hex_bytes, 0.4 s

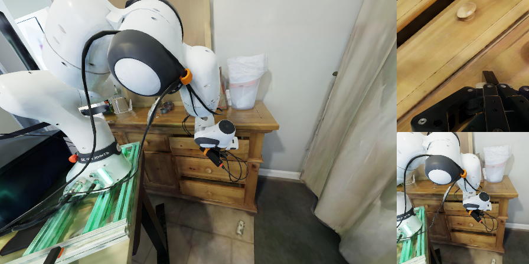R 68 507 653, -7 82 57, -64 -47 60, 0. Camera 299, -5 46 89, 99 10 0

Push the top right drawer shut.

78184E86C7F37F57F7FFF
